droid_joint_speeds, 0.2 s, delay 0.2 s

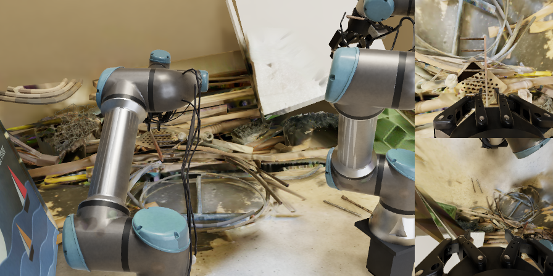R joints 44 -127 111 -95 -71 -42, 370 -412 569, 47 0 -88, 1 100 0, 87. L joints 61 -33 46 -115 -81 -20, 864 68 228, 26 4 -97, 13 99 8, 35. Camera -808 624 938, 83 -39 -40, -43 -90 0

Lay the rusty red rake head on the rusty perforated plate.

[0.00, 0.00, 0.00, 0.00, 0.00, 0.00, 0.00, -0.01, -0.09, 0.01, 0.08, 0.00, -0.01, 0.00]
